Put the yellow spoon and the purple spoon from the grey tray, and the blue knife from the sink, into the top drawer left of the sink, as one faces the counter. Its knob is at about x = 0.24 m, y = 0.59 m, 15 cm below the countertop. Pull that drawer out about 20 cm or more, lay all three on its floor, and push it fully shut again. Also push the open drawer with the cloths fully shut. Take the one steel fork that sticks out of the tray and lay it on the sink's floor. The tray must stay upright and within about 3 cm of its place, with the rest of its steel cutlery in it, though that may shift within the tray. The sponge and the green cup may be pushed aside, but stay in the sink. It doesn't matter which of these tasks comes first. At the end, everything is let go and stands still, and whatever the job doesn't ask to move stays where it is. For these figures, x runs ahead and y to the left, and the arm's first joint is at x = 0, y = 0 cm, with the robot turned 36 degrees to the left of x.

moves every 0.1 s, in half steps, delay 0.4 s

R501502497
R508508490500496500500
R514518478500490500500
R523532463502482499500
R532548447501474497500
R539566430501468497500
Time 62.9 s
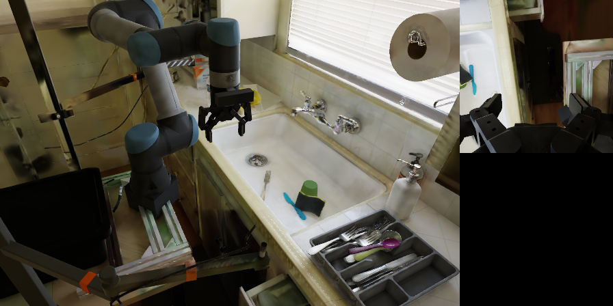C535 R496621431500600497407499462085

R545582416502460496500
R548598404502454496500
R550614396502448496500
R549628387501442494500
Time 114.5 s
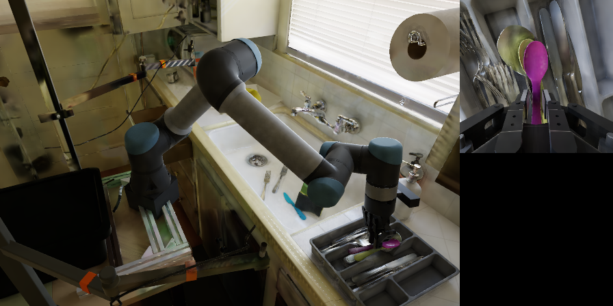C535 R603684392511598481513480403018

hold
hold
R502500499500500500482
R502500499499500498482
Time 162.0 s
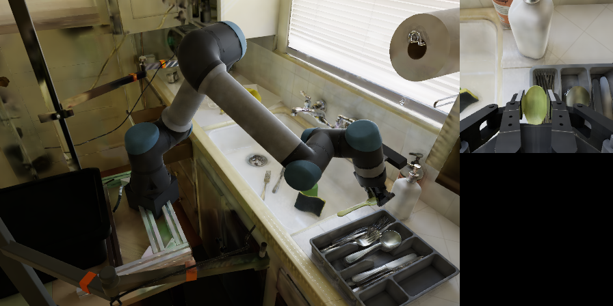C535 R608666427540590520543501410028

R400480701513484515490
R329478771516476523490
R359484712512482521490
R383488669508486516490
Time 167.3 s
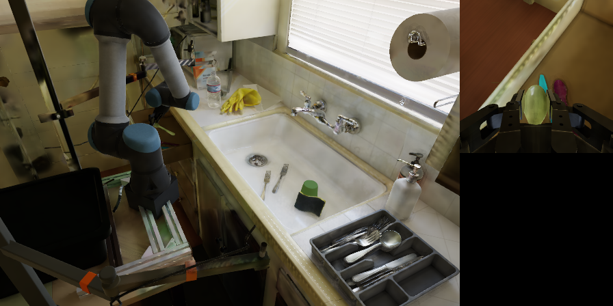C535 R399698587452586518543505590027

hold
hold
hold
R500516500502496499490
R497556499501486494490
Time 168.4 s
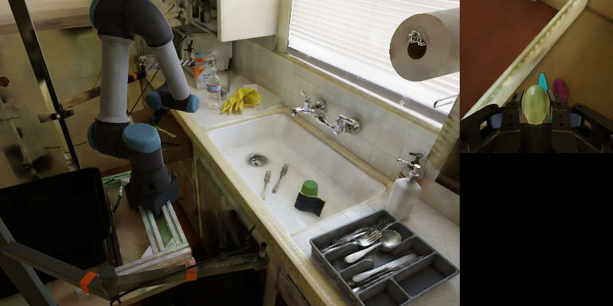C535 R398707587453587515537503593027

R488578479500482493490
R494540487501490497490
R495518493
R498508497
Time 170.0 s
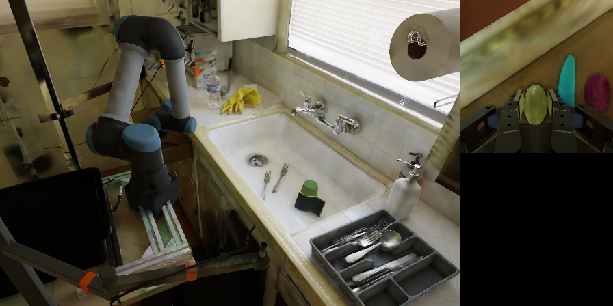C535 R395736582460591505513500599037

R501486497499498503500
R503452483502494511500
R506406462506488520500
R503358437511484531500
R499322416519482538500
R488306401525482544500
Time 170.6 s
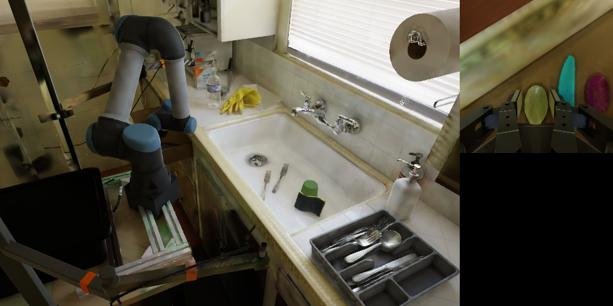C535 R395735582459591505512500599036

R478312397529484543500
R473336404530488540500
R474376423526492531500
R482420449519496521500
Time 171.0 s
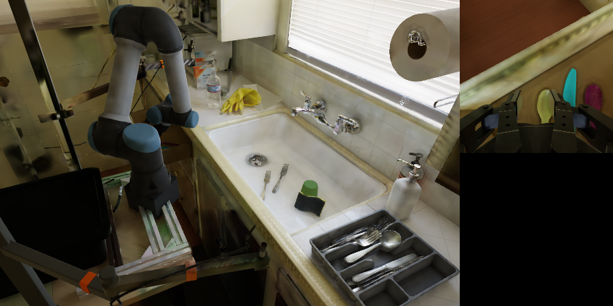C535 R395718574447585506506496600036

R489454469511498512500
R494478485506498505500
R498490494
R501496497
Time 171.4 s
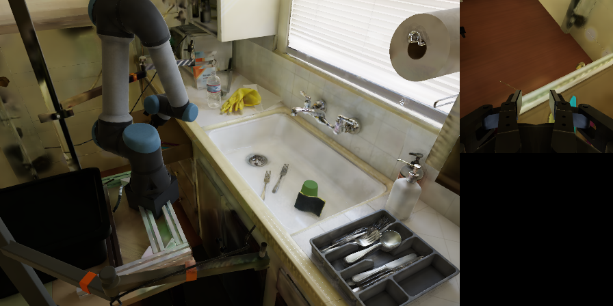C535 R392699563434574512502485599036

hold
hold
R495514493499494496500
R483550478499474481500
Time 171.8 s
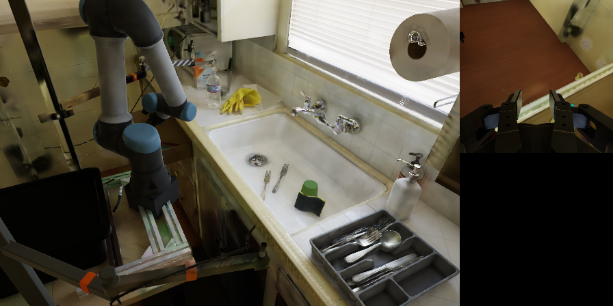C535 R391696562432572514501483598036

R472594459501450463500
R464630444503428447500
R467642440504420439500
R475624449506428445500
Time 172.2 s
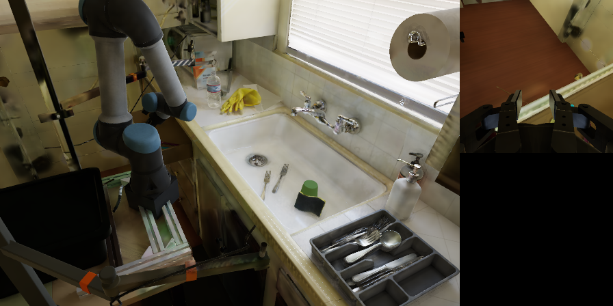C535 R391697561433573513500482598036

R484588465505448461500
R491556480503468476500
R496530491501482487500
R498516497500492493500
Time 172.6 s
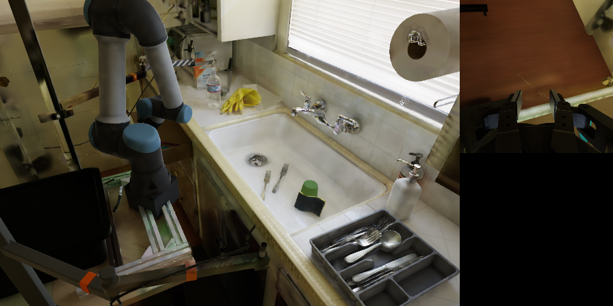C535 R387711554448586496468485594036

R499510498
R500506500
R500504500
hold
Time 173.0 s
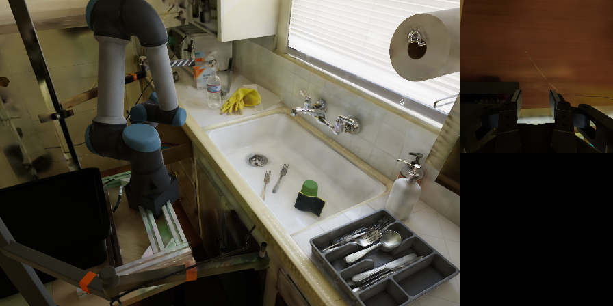C535 R386717552458590491455487588036

hold
R510500508502500496500
R521500513503502493500
R531500517505502489500
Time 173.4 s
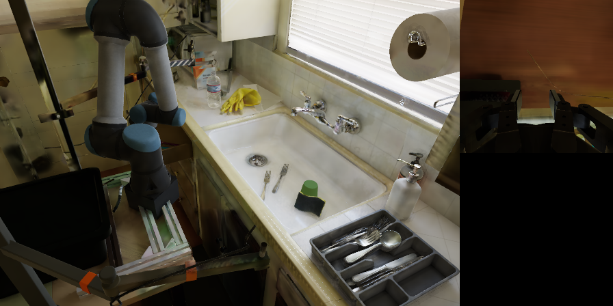C535 R386718552459591491454488588036

R539500522505502487500
R543500524506502484500
R538498520505502487500
R539498522505502487500
R539498522505502487500
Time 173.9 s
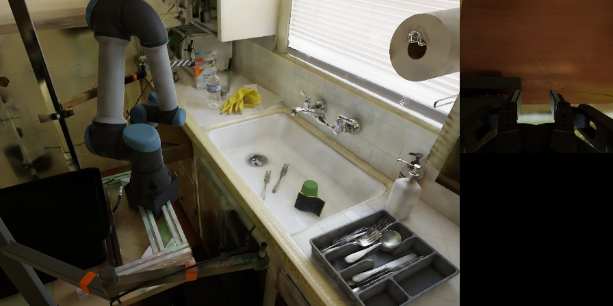C535 R388719553462592492454489588036

R543498524506502484500
R547496526506502484500
R548496528508502483500
R550496527508502483500
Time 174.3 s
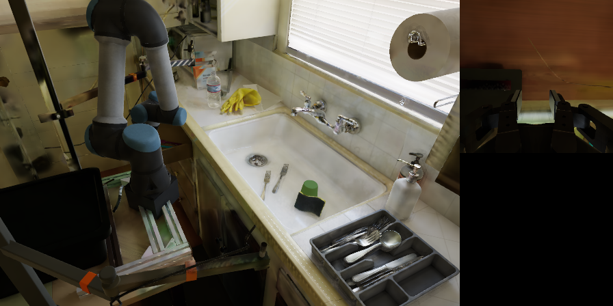C535 R392719555467594494454490588036

R550496527508502483500
R544496526506502484500
R544498526506502484500
R544498526506502484500
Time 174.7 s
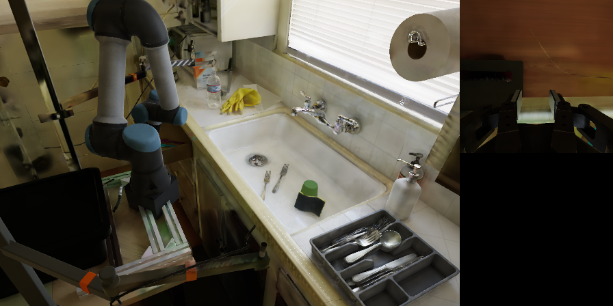C535 R398719558474596496453491588036

R547498526506502484500
R547498526508502483500
R550498527508502483500
R550498527508502483500
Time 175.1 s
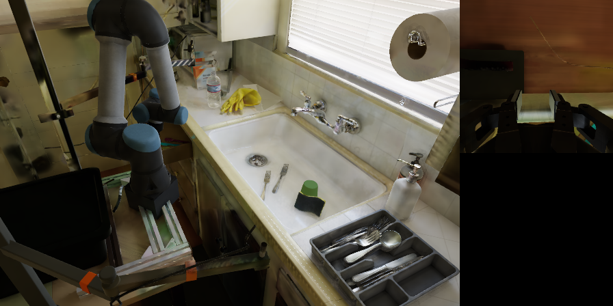C535 R403719561480598498453492588036

R550498527508502483500
R546498524506502484500
R546498524506502484500
R546498524506502484500
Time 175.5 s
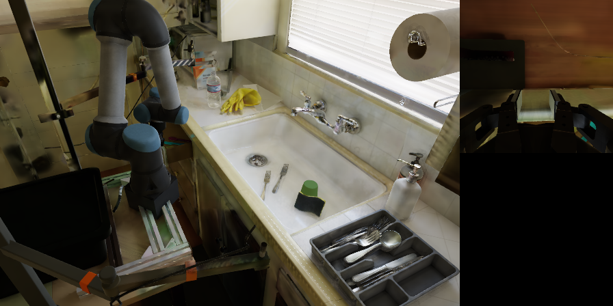C535 R408719564487599501453493588036

R546498524506502484500
R547498526506502484500
R547498526506502484500
R550498527508502483500
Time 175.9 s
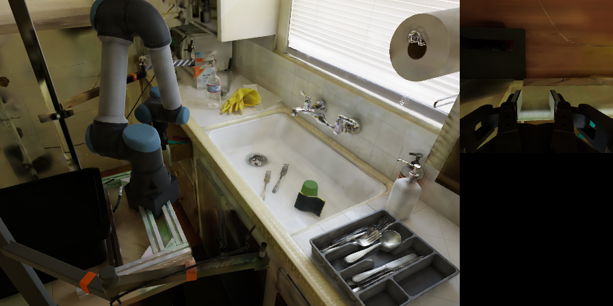C535 R413719566494600503453494588036

R550498527506502481500
R545498523506502484500
R543498524506502484500
R542498522506502484500
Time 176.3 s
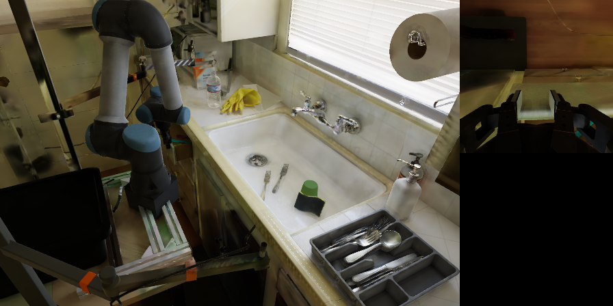C535 R418719569501600506453496588036

R541500521508502483500
R539498522508502483500
R538498520506500484500
R534498518505500487500
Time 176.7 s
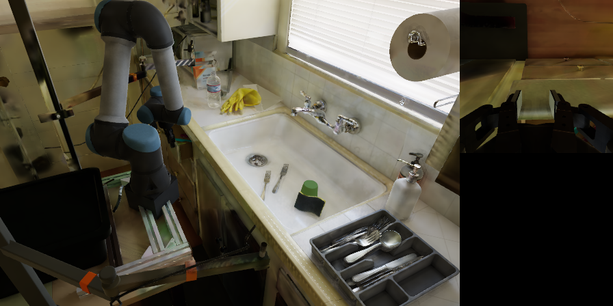C535 R423719572508599508454497588036

R530498516505500487500
R527498515505500489500
R526498514505500489500
R523498513505500489500
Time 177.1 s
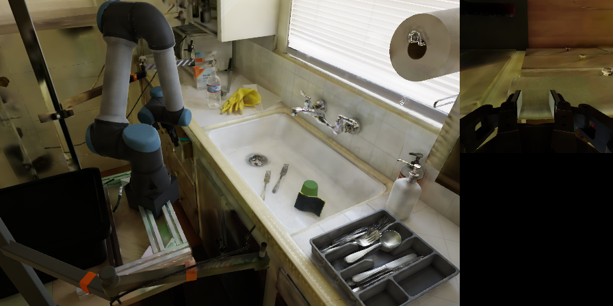C535 R428719574515598510454498589036

R522498511503500491500
R520498511504500492500
R517498510504500492500
R516498509504500492500
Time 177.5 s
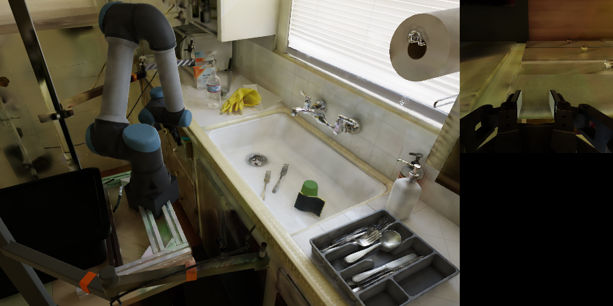C535 R431719576519597512454498589036

R515498507503500493500
R513498508503500493500
R512498507504500495500
R512498507
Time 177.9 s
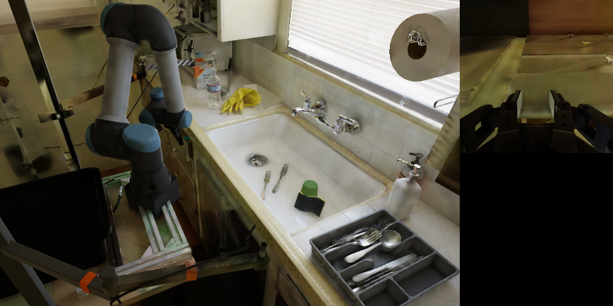C535 R433719577523596514454498589036

R511498505504500495500
R511500505
R511500505
R509500503502500496500
